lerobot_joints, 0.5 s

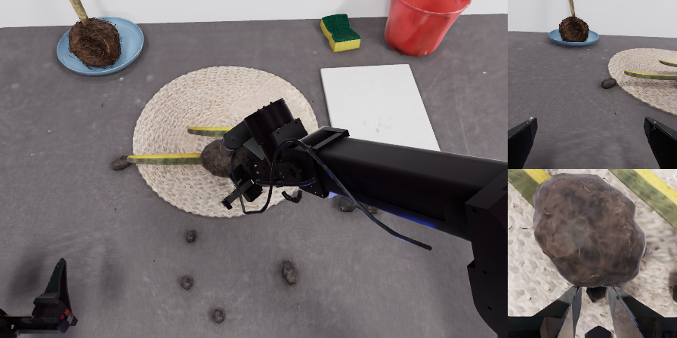R joints 34 122 84 -16 -4 -8, 428 0 23, 41 39 -83, 69 -73 -1, 22. L joints -1 2 0 -11 2 -3, 235 294 113, 97 -5 -24, -4 -100 6, 92. Camera 75 -4 602, 53 -1 -84, -3 -100 0
{"right_j1.pos": 34.0, "right_j2.pos": 122.4, "right_j3.pos": 83.7, "right_j4.pos": -16.5, "right_j5.pos": -4.2, "right_j6.pos": -8.5, "right_grip.pos": 24, "left_j1.pos": -0.6, "left_j2.pos": 1.8, "left_j3.pos": 0.0, "left_j4.pos": -11.5, "left_j5.pos": 2.5, "left_j6.pos": -2.7, "left_grip.pos": 100}

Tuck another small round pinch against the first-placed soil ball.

{"right_j1.pos": 34.5, "right_j2.pos": 115.5, "right_j3.pos": 79.6, "right_j4.pos": -19.7, "right_j5.pos": -4.0, "right_j6.pos": -9.1, "right_grip.pos": 25, "left_j1.pos": -0.6, "left_j2.pos": 1.8, "left_j3.pos": 0.0, "left_j4.pos": -11.5, "left_j5.pos": 2.5, "left_j6.pos": -2.7, "left_grip.pos": 100}
